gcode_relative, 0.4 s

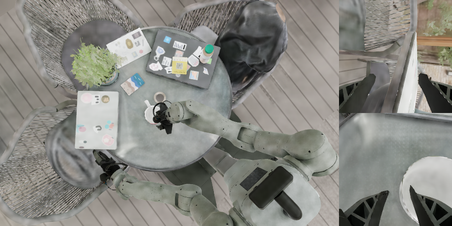R 436 125 88, 19 49 -85, 87 -48 -8, 35. L 533 464 20, 93 9 -35, 34 4 94, 61. Camera 378 86 1230, 4 -4 -100, -68 -74 0

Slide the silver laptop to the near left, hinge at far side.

T1 G91 G1 X-28.5 Y-62.0 Z41.5 A1.7 B-1.6 C-0.9 S35.6
T2 G91 G1 X42.8 Y-1.3 Z-5.9 A0.4 B0.2 C0.1 S57.1
